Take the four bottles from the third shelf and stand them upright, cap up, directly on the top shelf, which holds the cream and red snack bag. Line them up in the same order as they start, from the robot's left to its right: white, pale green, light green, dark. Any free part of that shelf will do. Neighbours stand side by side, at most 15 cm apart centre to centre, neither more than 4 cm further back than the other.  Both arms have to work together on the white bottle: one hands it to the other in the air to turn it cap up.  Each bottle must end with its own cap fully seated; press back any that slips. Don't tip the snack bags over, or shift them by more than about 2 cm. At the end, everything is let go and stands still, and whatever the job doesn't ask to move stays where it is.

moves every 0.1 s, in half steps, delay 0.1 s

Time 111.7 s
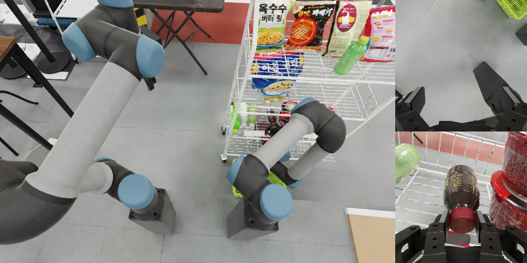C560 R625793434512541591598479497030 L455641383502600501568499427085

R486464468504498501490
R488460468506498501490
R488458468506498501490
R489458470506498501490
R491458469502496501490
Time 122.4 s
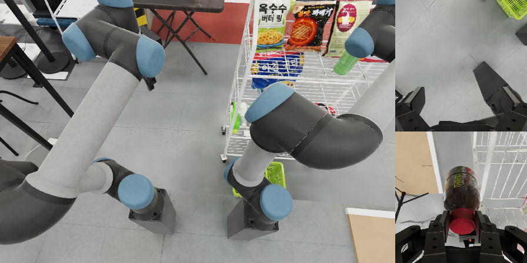C560 R678630396564577495508500600030 L455641383502600501568499427085

R506512552502496518490
R506512554502496518490
R506512554502496518490
R506512554502496518490
R506512552502496518490
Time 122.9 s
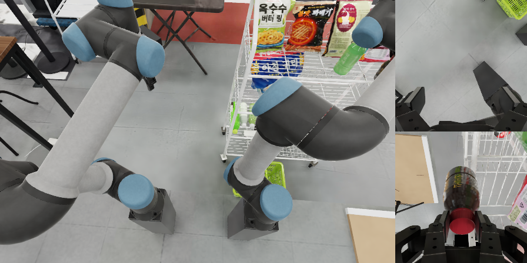C560 R679631403557582497506499600030 L455641383502600501568499427085

R506512552502496518490
R506512552500496518490
R506512554500496516490
R506514554500496516490
R506514554502498516490
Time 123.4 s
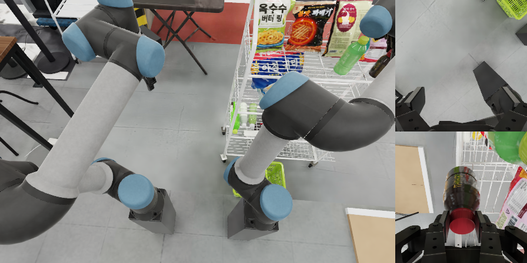C560 R680631411550587499504499600030 L455641383502600501568499427085

R506516552502498518490
R506516552502498518490
R505520546502498516490
R504524542501498512490
R504532534500498510490
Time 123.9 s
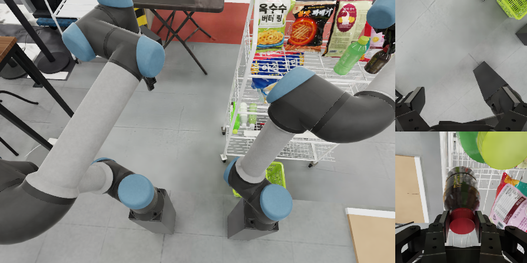C560 R680632418543590501502498600030 L455641383502600501568499427085

R505542530499498506490
R503538522
R504534516
R502532510
R501528506
